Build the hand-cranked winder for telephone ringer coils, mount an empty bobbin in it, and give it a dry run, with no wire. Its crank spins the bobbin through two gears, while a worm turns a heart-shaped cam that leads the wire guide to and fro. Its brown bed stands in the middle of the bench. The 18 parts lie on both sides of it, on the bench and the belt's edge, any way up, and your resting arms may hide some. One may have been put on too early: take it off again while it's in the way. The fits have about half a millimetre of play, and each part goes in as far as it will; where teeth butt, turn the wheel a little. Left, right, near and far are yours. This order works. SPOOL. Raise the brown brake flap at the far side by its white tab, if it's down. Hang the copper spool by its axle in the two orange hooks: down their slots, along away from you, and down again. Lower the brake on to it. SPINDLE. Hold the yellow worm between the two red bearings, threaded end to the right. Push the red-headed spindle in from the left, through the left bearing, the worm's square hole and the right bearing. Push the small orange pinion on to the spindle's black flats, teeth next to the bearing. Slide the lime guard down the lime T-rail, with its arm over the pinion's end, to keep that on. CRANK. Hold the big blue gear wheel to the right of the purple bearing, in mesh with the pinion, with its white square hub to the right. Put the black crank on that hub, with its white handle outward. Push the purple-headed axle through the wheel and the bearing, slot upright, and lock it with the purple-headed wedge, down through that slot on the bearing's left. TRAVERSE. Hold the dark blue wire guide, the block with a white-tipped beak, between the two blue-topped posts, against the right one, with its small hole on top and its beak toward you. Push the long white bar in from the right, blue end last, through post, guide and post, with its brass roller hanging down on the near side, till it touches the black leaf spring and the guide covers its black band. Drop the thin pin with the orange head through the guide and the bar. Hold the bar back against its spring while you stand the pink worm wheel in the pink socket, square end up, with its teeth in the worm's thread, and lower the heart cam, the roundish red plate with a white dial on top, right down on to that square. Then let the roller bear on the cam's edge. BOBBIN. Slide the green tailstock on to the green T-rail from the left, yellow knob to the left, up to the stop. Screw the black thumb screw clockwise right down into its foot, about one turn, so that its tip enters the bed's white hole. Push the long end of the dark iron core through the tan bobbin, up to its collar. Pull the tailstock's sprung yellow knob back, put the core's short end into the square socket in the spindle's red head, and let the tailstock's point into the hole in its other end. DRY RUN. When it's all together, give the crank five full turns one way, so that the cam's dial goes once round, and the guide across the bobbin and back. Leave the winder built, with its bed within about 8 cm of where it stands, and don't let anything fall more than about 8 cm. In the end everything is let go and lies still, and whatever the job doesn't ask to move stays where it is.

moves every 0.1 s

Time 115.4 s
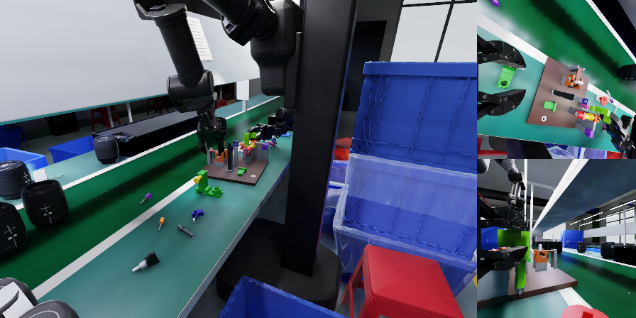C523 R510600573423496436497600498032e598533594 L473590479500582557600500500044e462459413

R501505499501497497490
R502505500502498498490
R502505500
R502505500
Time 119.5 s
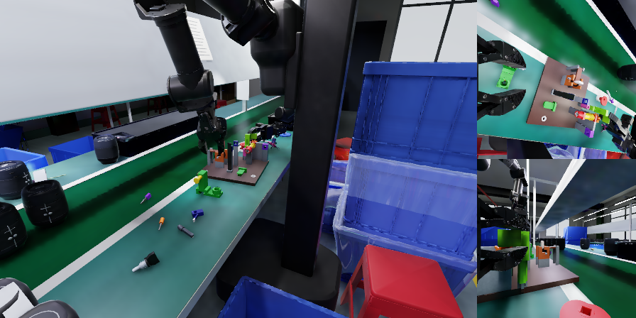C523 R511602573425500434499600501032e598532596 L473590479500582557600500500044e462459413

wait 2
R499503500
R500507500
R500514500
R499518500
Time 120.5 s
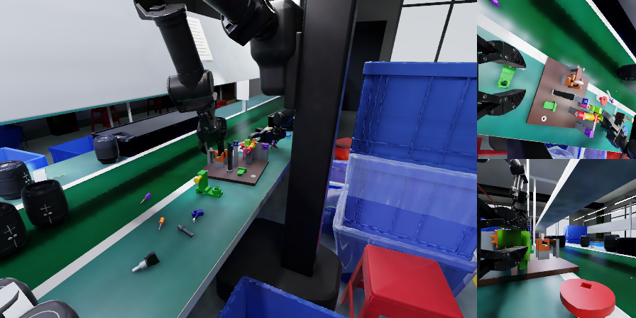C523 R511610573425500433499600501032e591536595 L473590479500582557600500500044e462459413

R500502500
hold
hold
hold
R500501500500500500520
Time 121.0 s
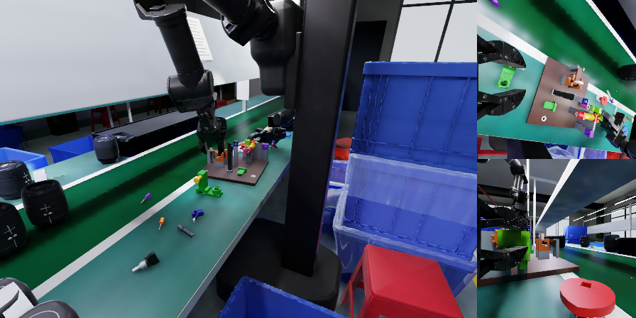C523 R511610573425499434499600500032e591537595 L473590479500582557600500500044e462459413

R500501500500500500520
R500501500500500499517
R500500500500500499508
hold
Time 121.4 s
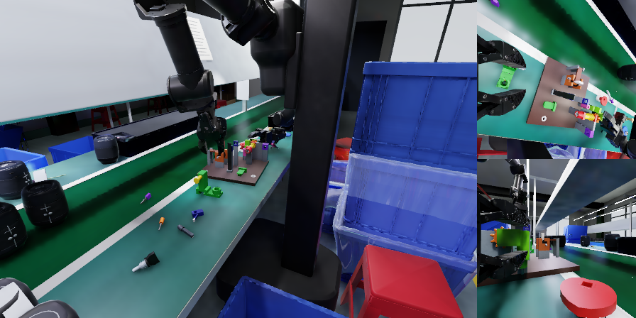C523 R511611573425500433499600500050e591537595 L473590479500582557600500500044e462459413

hold
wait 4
R505500504
R509501508
R520502520
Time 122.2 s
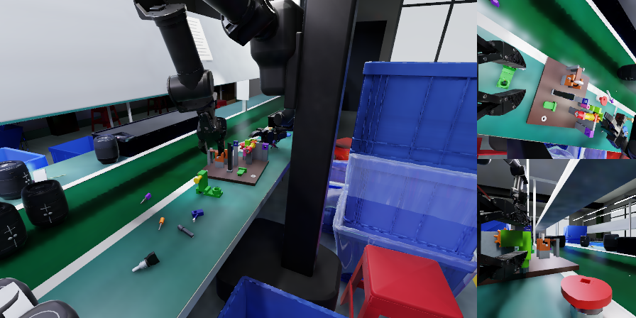C523 R514610575425499434499600500050e592535597 L473590479500582557600500500044e462459413

R528503528502500499500
R530504542511497492500
R528503552517495486500
R526499560521494485500
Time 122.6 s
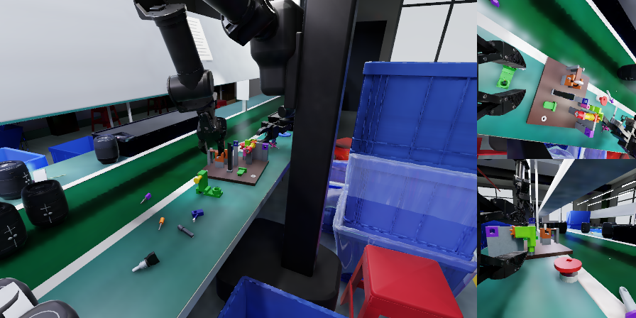C523 R525612594430521432513598517050e597527606 L473590479500582557600500500044e462459413

R525499560523493484500
R525499559523493483500
R525498560523493483500
R525498560523493483500
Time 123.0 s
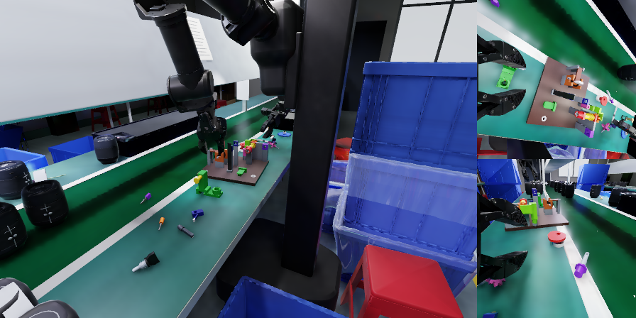C523 R535613619447559440532580551050e603513617 L473590479500582557600500500044e462459413

R524498560523493484500e503478516
R523498560522493484500e500483513
R522498561522494483500
R522498562523493483500
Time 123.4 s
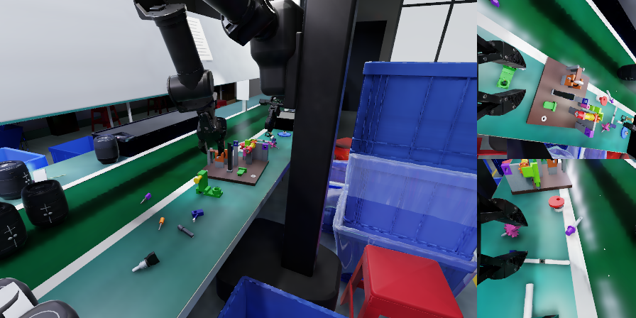C523 R546614644470587461543549576050e602505624 L473590479500582557600500500044e462459413

R523499561523493484500
R521499556521493485500
R519498551519494485500
R514498541515495488500
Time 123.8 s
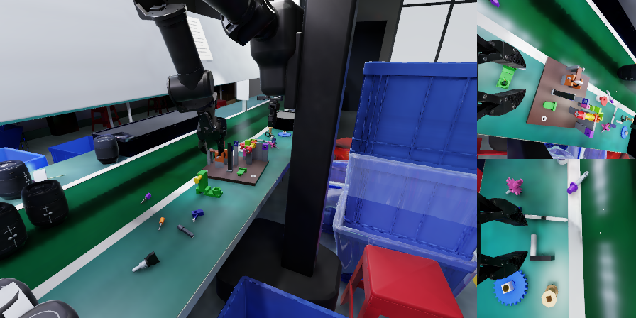C523 R555613667494599488542514590050e599501629 L473590479500582557600500500044e462459413

R511499532512496491500
R508501521508498494500
R505501512505499497500
R502500506
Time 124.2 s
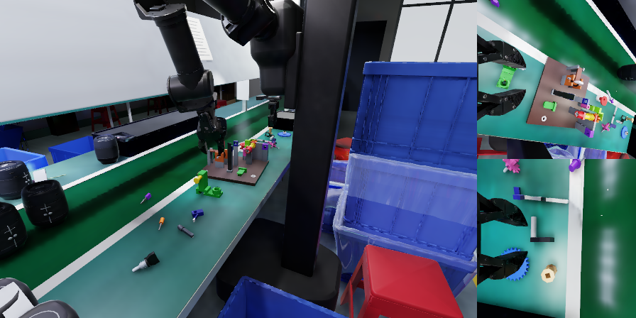C523 R558613675501600498540501592050e597501630 L473590479500582557600500500044e462459413

hold
hold
hold
R496505502500500499493
R492510504500500499493
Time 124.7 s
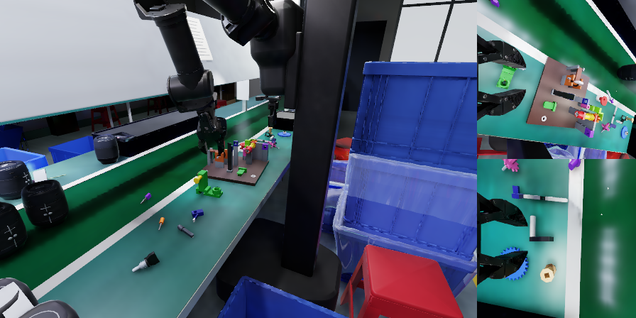C523 R557615676502600498540501592048e595502631 L473590479500582557600500500044e462459413

R483520508499500499494
R476527511
R481528508
R488528502
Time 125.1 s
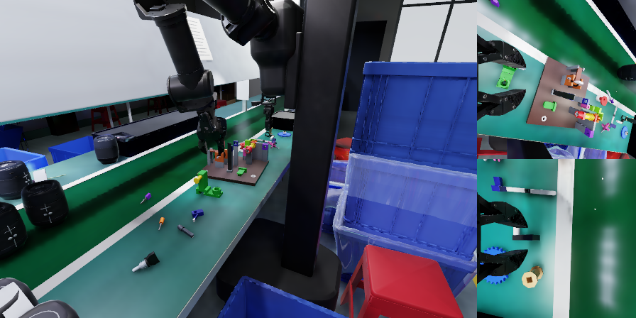C523 R551625679503600498540500592044e585509633 L473590479500582557600500500044e462459413

R497522499
R498515498
R499507500
R498502499
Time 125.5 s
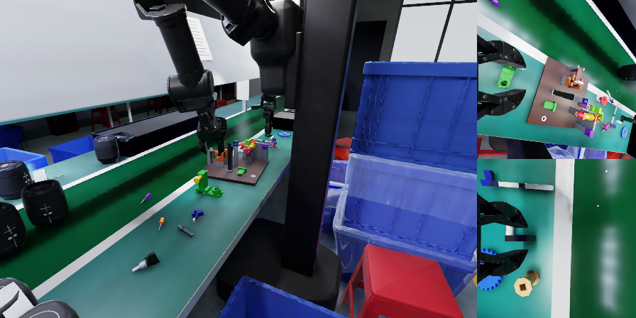C523 R550630679503600498540501592044e582512632 L473590479500582557600500500044e462459413

R499500500
hold
R500500499500500499460
R499501499500500499460
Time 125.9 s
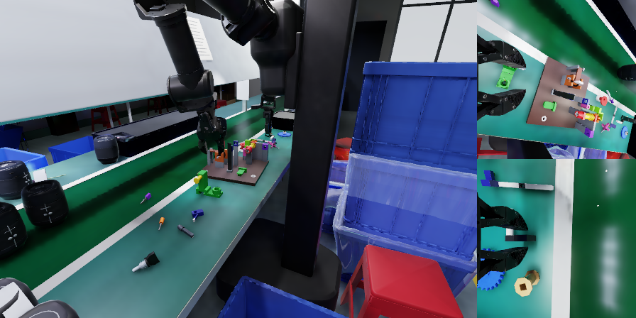C523 R550630679504600498540501592024e582513632 L473590479500582557600500500044e462459413

R499501500500500500467
R500500499500500500486
R501500499500500500488
R501500500500500500488
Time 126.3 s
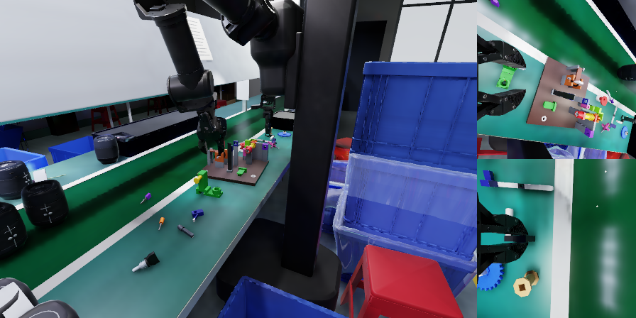C523 R550630679503600498540500592013e582513632 L473590479500582557600500500044e462459413

R500500500500500500488
R500500500
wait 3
R500494500
R500488500
R498476500501499502490
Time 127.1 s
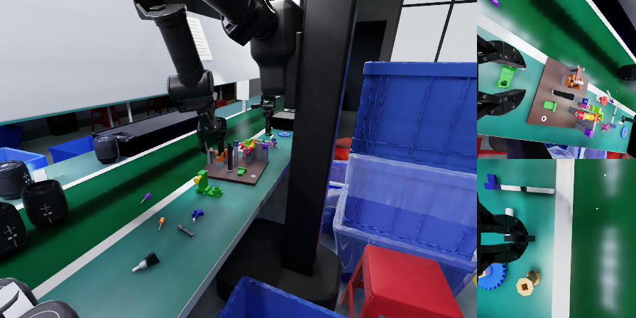C523 R550627678503600498540501592013e585510632 L473590479500582557600500500044e462459413

R497467497501499503490
R493475487502496510490
R488486477504493517490
R488493463504491523490
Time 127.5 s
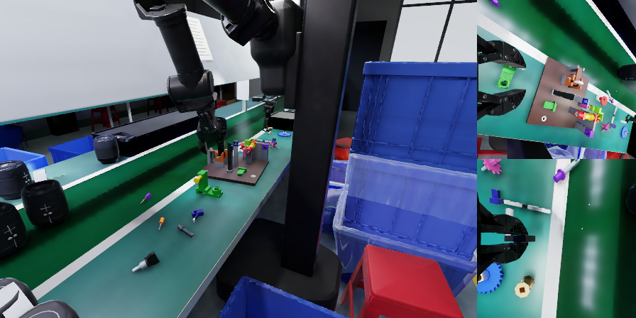C523 R543618671483598501532505595013e599504627 L473590479500582557600500500044e462459413

R486495455504490528490
R485495453505490529490
R485496452505490529490
R483496452504490530490
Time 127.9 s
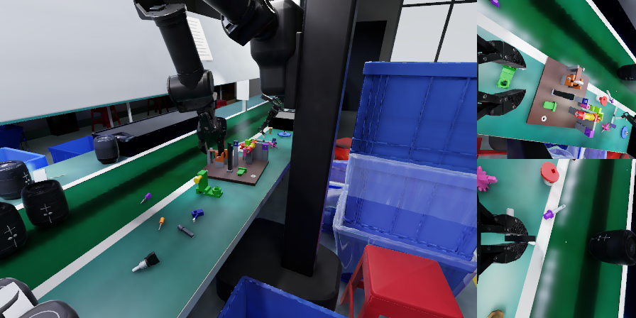C523 R534615653441581501513507599013e616506607 L473590479500582557600500500044e462459413

R483498452504490529490
R484499456504491527490
R482498461504492526490e485541465
R485499471503494521490e480538474
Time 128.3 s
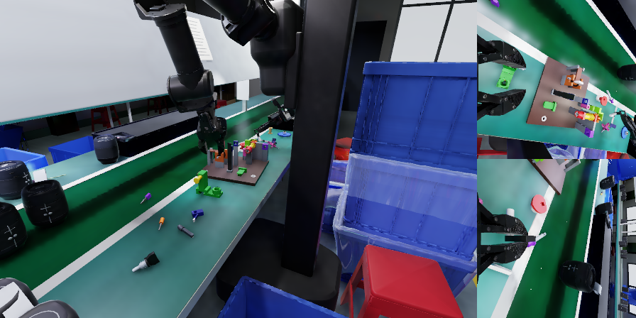C523 R527613635415553495496504600013e615518592 L473590479500582557600500500044e462459413

R487501478502496516490
R491500488502497510490
R494501491501498506490
R497500497501499503490
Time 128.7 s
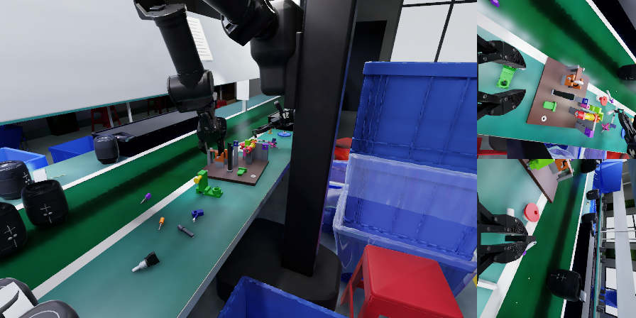C523 R524613629409541492491501600013e609526588 L473590479500582557600500500044e462459413

R498501499
hold
hold
R499504500
R499509500
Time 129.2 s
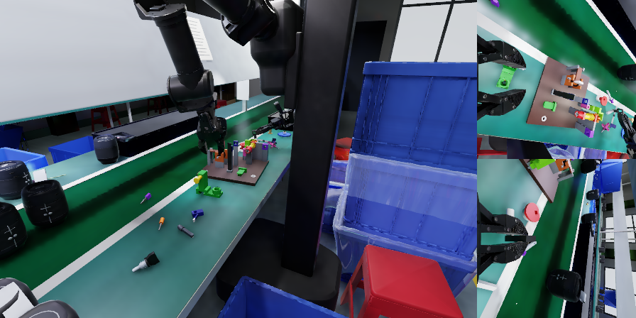C523 R524614629409540492491501600013e607528588 L473590479500582557600500500044e462459413

R500516500500500499490
R500520500
R499517501500501499490
R498513501
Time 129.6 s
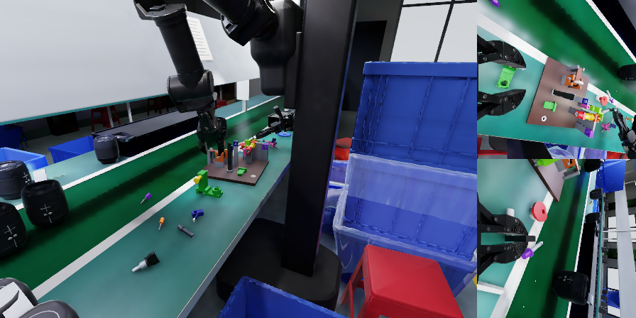C523 R524621629409542492492501600013e602532588 L473590479500582557600500500044e462459413

R498507501
R499505500
R500502500
hold
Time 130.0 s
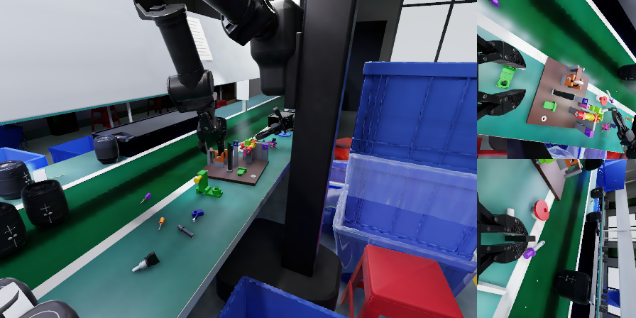C523 R524623629409542493492501600013e600533589 L473590479500582557600500500044e462459413

hold
hold
R499500500500499500520 L498500495
R499500500500499500520 L495500490
